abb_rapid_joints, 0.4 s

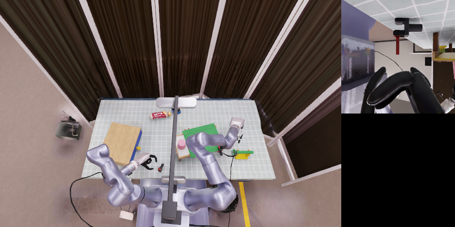R joints 125 -82 -91 -110 -34 35 66, 435 -382 250, 0 29 -96, 94 -34 -10, 0, tips -23 96 98, -46 101 126, -43 80 79, -55 82 65, -70 76 55. L joints -50 -83 38 -108 75 86 -13, 219 131 108, -35 -87 -34, 93 -37 -1, 45, tips 28 88 119, 51 121 139, 44 69 83, 55 73 67, 70 70 57. Camera -106 -2 1348, 51 3 -86, 4 -100 -1
T_ROB_R: MoveAbsJ [124.8,-81.9,-90.7,-109.8,-33.6,34.9,65.8], vmax, fine, tool0;
T_ROB_R: g_MoveTo 0.0;
T_ROB_R: Set_thumb [-23.2,95.8,97.6];
T_ROB_R: Set_index [-46.0,100.6,126.2];
T_ROB_R: Set_middle [-42.5,79.6,79.0];
T_ROB_R: Set_ring [-55.0,81.6,65.1];
T_ROB_R: Set_little [-70.4,76.5,54.6];
T_ROB_L: MoveAbsJ [-50.4,-83.4,38.0,-108.1,75.0,86.3,-13.2], vmax, fine, tool0;
T_ROB_L: g_MoveTo 44.7;
T_ROB_L: Set_thumb [28.4,87.9,119.3];
T_ROB_L: Set_index [51.0,120.8,138.8];
T_ROB_L: Set_middle [44.2,69.3,82.8];
T_ROB_L: Set_ring [55.0,72.7,66.6];
T_ROB_L: Set_little [70.5,70.4,56.9];

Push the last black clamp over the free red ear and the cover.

T_ROB_R: MoveAbsJ [117.6,-84.4,-94.2,-113.0,-29.7,53.9,57.1], vmax, fine, tool0;
T_ROB_R: Set_thumb [-23.3,95.8,97.8];
T_ROB_R: Set_index [-46.0,100.4,126.0];
T_ROB_R: Set_little [-70.3,76.5,54.5];
T_ROB_L: MoveAbsJ [-49.4,-85.7,37.4,-106.3,75.7,86.5,-13.9], vmax, fine, tool0;
T_ROB_L: g_MoveTo 42.4;
